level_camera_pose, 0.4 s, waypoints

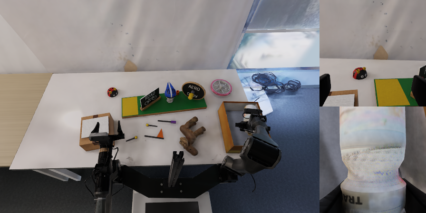R 506 869 414, 33 91 24, 93 -26 -28, 61. L -266 741 382, -8 2 100, 100 3 8, 99. Camera 966, -1 84 55, 100 1 0
R627717353533591524593474472061 L433685345492502600600503508099

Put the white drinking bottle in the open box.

R626730354532591526593475473020 L433685346492502600600503508099
